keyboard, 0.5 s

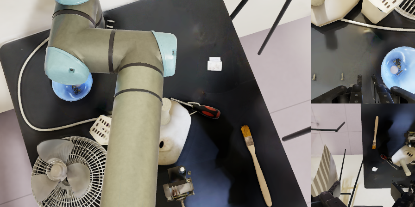R 333 538 30, -12 88 46, -96 1 -27, 88. L -138 891 306, 1 99 -11, -95 -2 -30, 18. Camera 968, 0 98 22, 100 0 0

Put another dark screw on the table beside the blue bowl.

L> a62 f13 s24 k4 e18 l2 x1
